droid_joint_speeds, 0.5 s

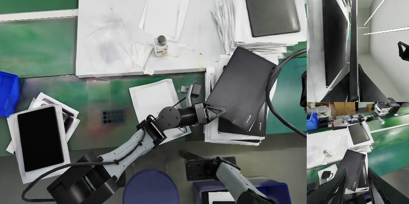R joints -30 78 130 -93 -9 -9, 229 -330 446, 73 -23 -64, -29 -96 2, 46. L joints -55 101 48 55 30 -89, 211 -217 222, 9 -100 3, -4 3 100, 5. Camera 145 1 766, 20 -2 -98, -8 -100 0

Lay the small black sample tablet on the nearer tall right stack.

[0.00, 0.00, 0.00, 0.00, 0.00, 0.00, 0.54, -0.09, 0.07, 0.02, 0.06, -0.07, 0.03, 1.00]
